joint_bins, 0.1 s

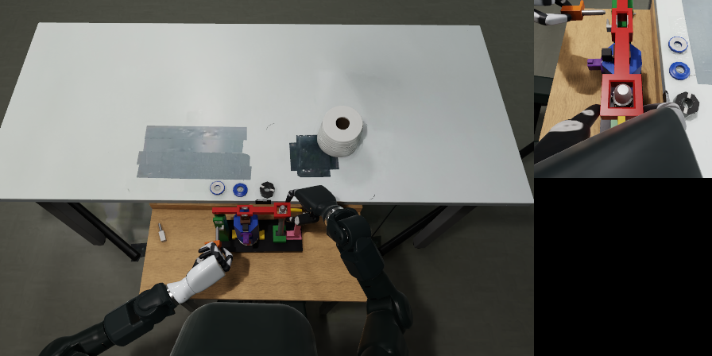R joints -44 -23 17 -14 -42 22 63, 468 -73 158, -3 71 -71, 100 5 0, 39, tips -16 83 195, -9 137 187, -19 101 133, -40 110 125, -61 122 120. L joints -19 47 -44 -34 120 -4 -3, 367 111 113, 73 -10 -68, 6 -98 20, 17, tips 60 102 162, 52 153 157, 50 112 118, 72 114 107, 94 120 97. Camera 77 -37 1145, 44 2 -90, 5 -100 0

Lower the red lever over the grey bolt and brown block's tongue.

129 128 128 129 128 127 126 54 128 128 128 128 128 128 128 128 128 128 128 128 128 128 128 128 128 128 128 128 128 128 0 128 128 128 128 128 128 128 128 128 128 128 128 128 128 128
